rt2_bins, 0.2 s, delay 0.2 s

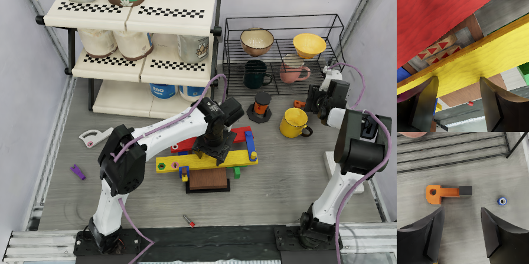R 481 -425 61, 82 -13 -56, -16 -99 0, 50. L 242 -16 103, 17 -9 -98, -45 -89 0, 57. Camera -193 21 953, 53 0 -85, -2 -100 -1

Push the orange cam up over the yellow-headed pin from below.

0 133 127 120 128 129 128 163 128 128 128 128 128 128 116
